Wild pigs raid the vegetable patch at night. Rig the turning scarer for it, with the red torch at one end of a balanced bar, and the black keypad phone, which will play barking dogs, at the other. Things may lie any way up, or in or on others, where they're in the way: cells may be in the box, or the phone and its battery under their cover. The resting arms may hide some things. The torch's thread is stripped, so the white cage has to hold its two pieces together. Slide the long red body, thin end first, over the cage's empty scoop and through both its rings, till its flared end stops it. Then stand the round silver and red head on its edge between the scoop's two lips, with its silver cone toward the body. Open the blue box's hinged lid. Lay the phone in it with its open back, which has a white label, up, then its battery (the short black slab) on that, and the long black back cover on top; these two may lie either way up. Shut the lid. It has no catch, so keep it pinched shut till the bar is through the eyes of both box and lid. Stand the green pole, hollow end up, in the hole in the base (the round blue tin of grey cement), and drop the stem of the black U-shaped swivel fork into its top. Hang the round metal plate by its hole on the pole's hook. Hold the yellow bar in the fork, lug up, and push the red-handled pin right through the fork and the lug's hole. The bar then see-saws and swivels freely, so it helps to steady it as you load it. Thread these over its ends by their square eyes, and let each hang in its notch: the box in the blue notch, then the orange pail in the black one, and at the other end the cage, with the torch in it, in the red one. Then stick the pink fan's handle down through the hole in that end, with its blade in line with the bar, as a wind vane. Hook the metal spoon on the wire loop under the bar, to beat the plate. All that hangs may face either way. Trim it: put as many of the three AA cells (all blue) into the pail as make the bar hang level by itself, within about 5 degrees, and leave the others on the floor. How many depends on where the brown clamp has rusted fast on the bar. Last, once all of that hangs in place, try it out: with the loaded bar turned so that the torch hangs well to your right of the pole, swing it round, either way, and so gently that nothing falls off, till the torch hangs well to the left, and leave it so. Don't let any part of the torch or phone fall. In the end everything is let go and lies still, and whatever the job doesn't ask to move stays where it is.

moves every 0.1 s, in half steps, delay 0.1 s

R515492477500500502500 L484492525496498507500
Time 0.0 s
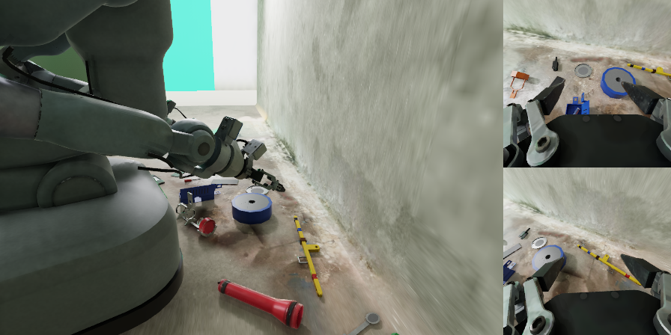C521 R519579422561558554565502424102e412504322 L465582506574560530538499408101e330504452

R532484454497500504500 L469484549495494515500
R544478438496502501500 L466470566497492516500
R529484459 L480476545498496510500e489494543
R522486454495502505500e514480474 L475476544498496510500e483488550
R520484443492502509500e517472469 L458480544495494513500
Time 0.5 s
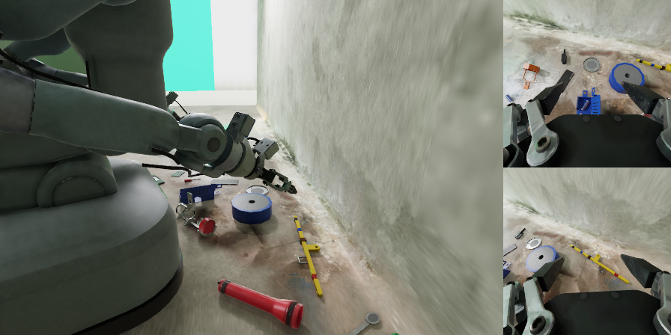C521 R525576413560560553565502424102e414502319 L458579515567568530543499410101e328503456

R528476432491502506500 L452474555497494516500
R515484456495502505500 L468482538498496510500e487484534
R512486451495502505500 L464480533498496508500e478470536
R506486440492504511500 L444484531496496511500
R512480425487504512500 L436478542497496514500
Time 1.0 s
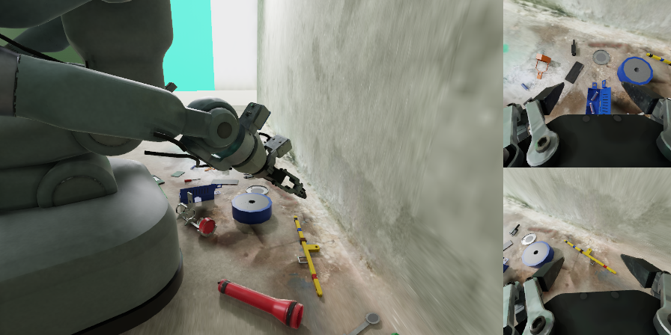C521 R529572398556568548563503422102e416495312 L447575525556577529547499412101e324498465

R507482455492502507500e519460467 L457484530498498508500e478458536
R506484452492502507500e522454464 L459484528499498506500e473446541
R497486438491502512500 L441486527496496509500
R501482425487504512500 L432482533496496511500
R502486449490504508500e523448470 L454486523498498508500e479440530
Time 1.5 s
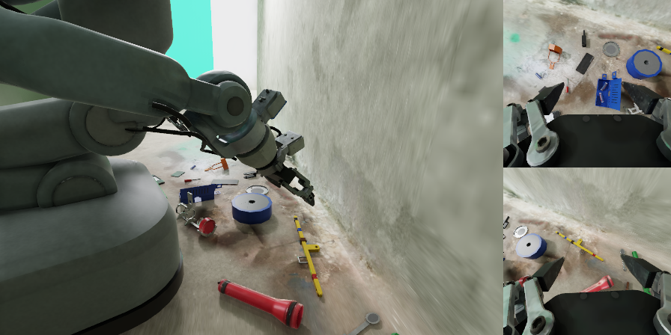C521 R530569385550576542561503421102e419486306 L435571532550582528549500413101e319488470

R498486453492504509500e530438463 L450486522498498508500e476426536
R490488439489502512500 L437488517496498509500
R491486427487504514500 L428484524498498508500
R496488450490504508500e523444478 L449490518e487428516
R494488452490502508500e527432477 L443492517499498506500e489418524
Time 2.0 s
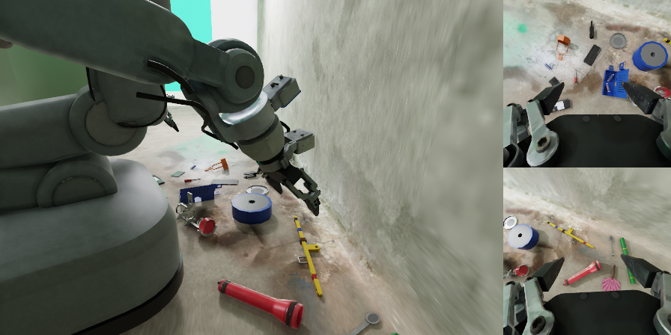C521 R529565368543585532557502418102e423472300 L420567537545586526551500414101e314471473

R482488441489502514500 L432492512496500509500
R484486431489504514500 L425490517496498509500
R490490449492504509500e517438489 L446490515497498505500e499434506
R491494457492504507500e523430488 L453492511e500434510
R486496460492500507500 L454496507499500506500
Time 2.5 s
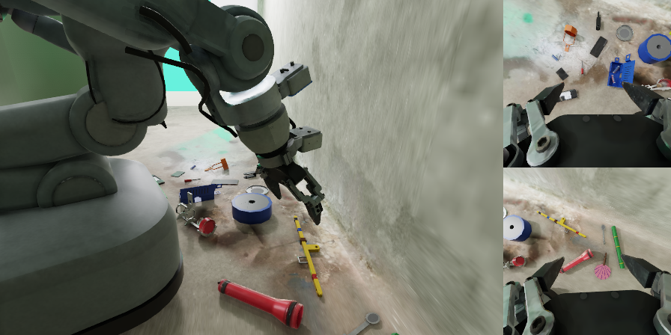C521 R525562356535590524554502416102e426458297 L407564540541588524552499414101e312454474

R489494463492502507500 L456496507
R492494468495502505500e519450496 L468494508
R495496476497502504500e526444495 L470496506
R493500476495500505500 L476498505500498502500
R496498481 L478498506
